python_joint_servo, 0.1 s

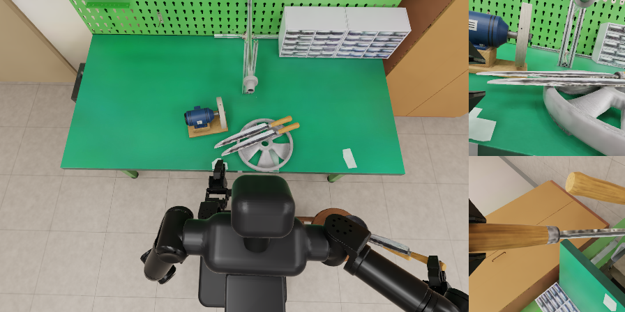R joints -56 -132 149 -93 34 31 -67, -50 -714 222, 86 -35 -36, 50 67 55, 31. L joints 29 24 -37 -117 -67 39 5, 360 139 66, 96 -8 -28, -29 -18 -94, 30. Camera -11 52 1283, 32 2 -95, 4 -100 -1
right.servo_j([-0.977, -2.311, 2.596, -1.630, 0.599, 0.541, -1.164])
right.gripper.move(0.031)
left.servo_j([0.506, 0.417, -0.652, -2.046, -1.163, 0.682, 0.090])
left.gripper.move(0.030)

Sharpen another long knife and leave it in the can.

right.servo_j([-1.145, -2.236, 2.745, -1.573, 0.597, 0.576, -1.151])
right.gripper.move(0.000)
